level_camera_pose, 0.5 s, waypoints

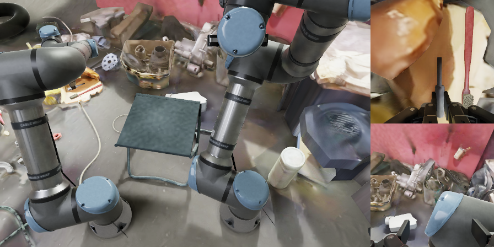R 147 410 619, 17 58 80, 98 -11 -14, 88. L -562 924 980, 0 100 0, 61 0 -80, 14. Camera 971, 1 78 63, 100 -2 0
R537602405517558580598489486088 L360731495500600500561500420014

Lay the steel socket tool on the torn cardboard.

L360733495500600499560499420000
